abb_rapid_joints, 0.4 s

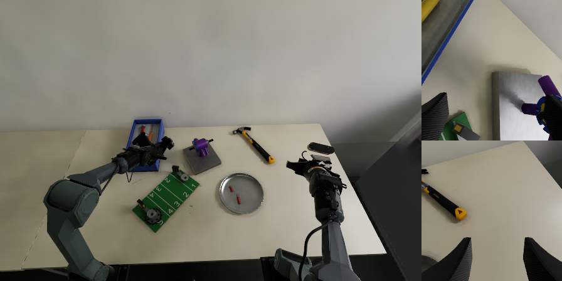R joints -20 60 -45 0 31 0, 288 -420 265, 71 -28 -65, -37 -93 -1, 47. L joints -20 109 -68 1 10 -53, 469 133 150, 66 -24 -71, 32 -76 56, 86. Camera -111 -55 895, 64 -2 -77, -4 -100 0
T_ROB_R: MoveAbsJ [-20.2,60.4,-44.8,-0.4,30.5,0.5], vmax, fine, tool0;
T_ROB_R: g_MoveTo 46.8;
T_ROB_L: MoveAbsJ [-19.8,108.7,-68.3,0.9,10.0,-53.4], vmax, fine, tool0;
T_ROB_L: g_MoveTo 85.8;

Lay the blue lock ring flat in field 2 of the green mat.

T_ROB_R: g_MoveTo 46.5;
T_ROB_L: MoveAbsJ [-23.2,109.4,-64.8,-9.1,-0.1,-65.3], vmax, fine, tool0;
